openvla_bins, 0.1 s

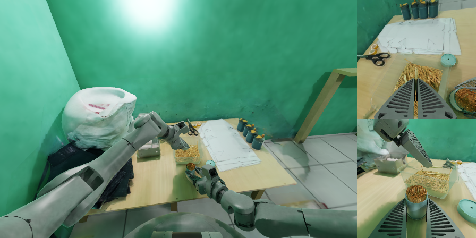R 69 277 768, -42 -6 91, 89 -25 40, 48. L 50 162 835, 48 44 76, 40 66 -63, 4. Base. Camera 678, 0 -84 -54

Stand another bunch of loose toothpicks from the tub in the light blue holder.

128 128 128 128 128 128 97 128 126 122 142 138 145 2 128 128 128
